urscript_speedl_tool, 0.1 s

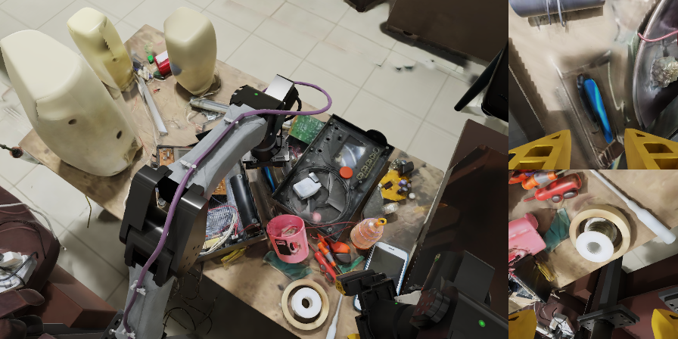R 156 589 19, -33 93 17, 20 25 -95, 71. L 28 686 338, 10 99 7, 99 -10 2, 32. Camera 757, 0 90 43, 100 0 0

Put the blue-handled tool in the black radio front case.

speedl(in_tool([0.000, 0.000, 0.000, 0.00, 0.00, 0.00]), a=5) # right
rq_move(57) # right
speedl(in_tool([0.005, -0.009, 0.012, -0.02, -0.04, -0.18]), a=5) # left
rq_move(169) # left
